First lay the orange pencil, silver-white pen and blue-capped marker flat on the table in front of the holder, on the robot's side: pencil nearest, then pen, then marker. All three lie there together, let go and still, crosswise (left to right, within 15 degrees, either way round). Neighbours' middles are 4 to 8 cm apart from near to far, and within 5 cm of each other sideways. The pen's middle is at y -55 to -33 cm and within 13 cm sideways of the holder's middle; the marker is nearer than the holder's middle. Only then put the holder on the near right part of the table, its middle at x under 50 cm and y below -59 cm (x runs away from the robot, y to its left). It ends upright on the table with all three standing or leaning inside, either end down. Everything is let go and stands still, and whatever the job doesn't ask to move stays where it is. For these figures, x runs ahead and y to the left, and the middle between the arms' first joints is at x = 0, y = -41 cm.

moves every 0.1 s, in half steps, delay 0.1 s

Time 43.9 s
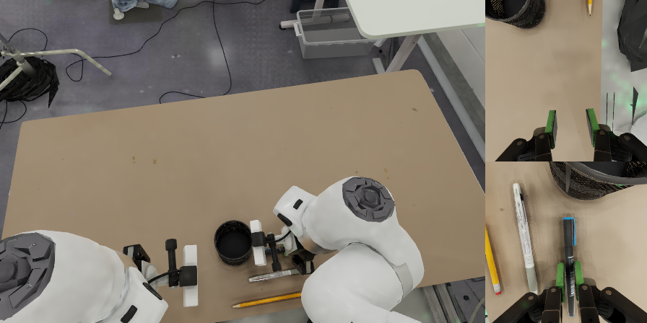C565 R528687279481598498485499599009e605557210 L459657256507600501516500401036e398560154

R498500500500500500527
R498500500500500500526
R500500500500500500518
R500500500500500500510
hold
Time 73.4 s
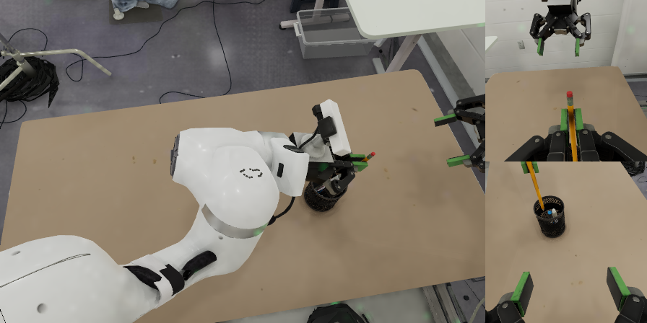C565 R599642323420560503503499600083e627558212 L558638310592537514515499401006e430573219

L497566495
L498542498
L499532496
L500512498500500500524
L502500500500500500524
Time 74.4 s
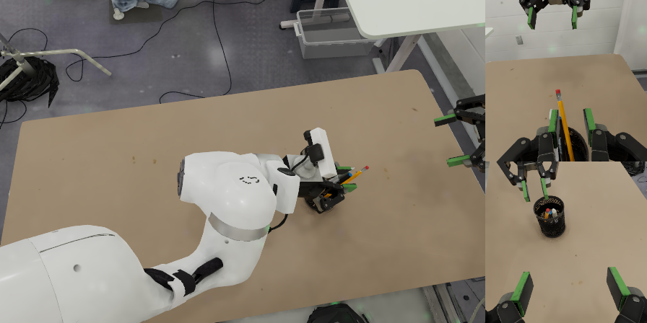C565 R599642323420560503503499600083e627558212 L557652309592537514515499401030e430577223

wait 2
L476486497501500504500
L454474493500500508500
L419456486495500526533
L404450480492502539533
L406452480493500537540
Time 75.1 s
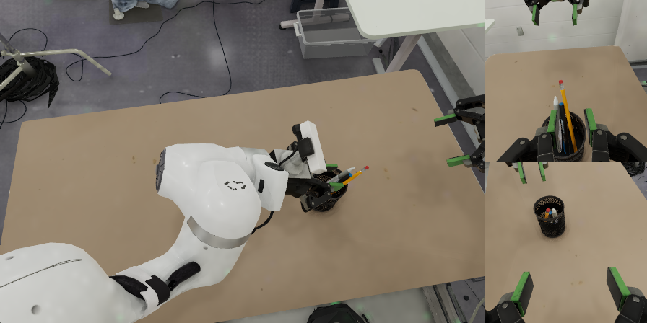C565 R599642323420560503503499600083e627558212 L546645308587548514516501401036e427570215

L420462483493500525540
L445484489496502511534
L460486494497502504525
L482492497500500500517
L497498495500500500509
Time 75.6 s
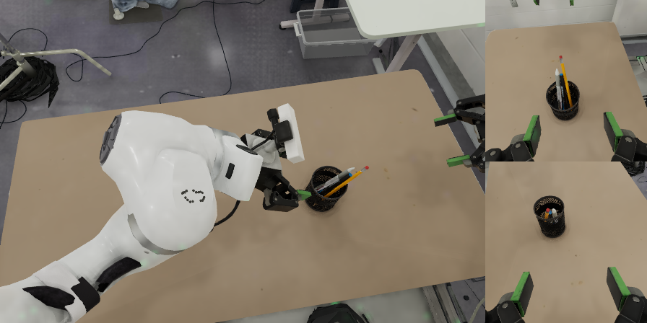C565 R599642323420560503503499600083e627558212 L530637305578561512516499401078e422563201

L502500498
hold
hold
hold
hold
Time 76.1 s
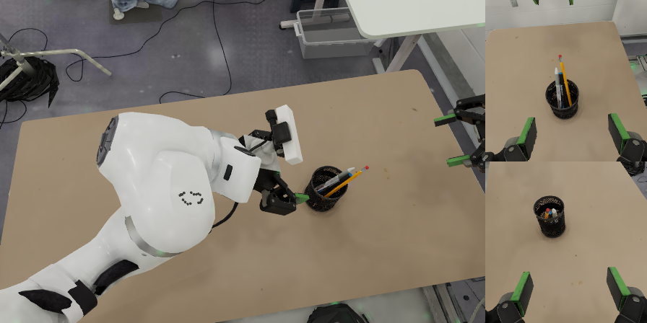C565 R599642323420560503503499600083e627558212 L530637304578561512516500401082e422562201

hold
hold
hold
hold
hold
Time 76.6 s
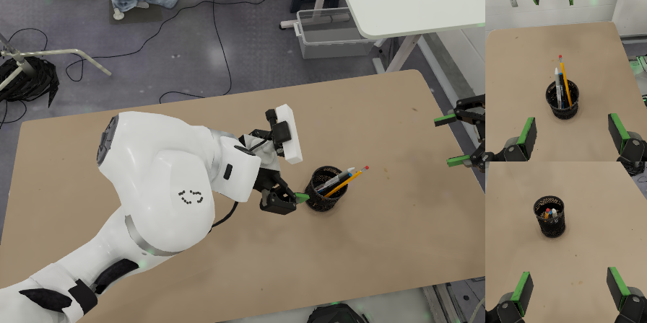C565 R599642323420560503503499600083e627558212 L530637305578561512516499401082e422562201

hold
hold
hold
hold
hold
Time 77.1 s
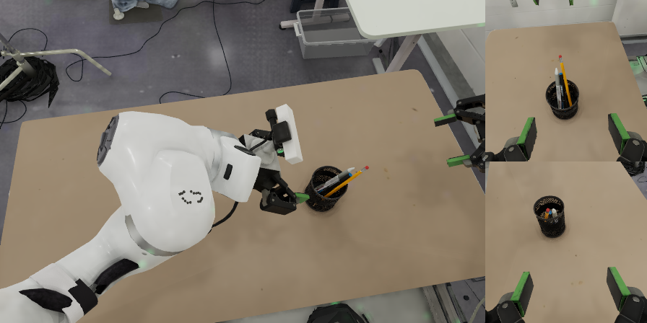C565 R599642323420560503503499600083e627558212 L530637305578561512516499401082e422563201

done
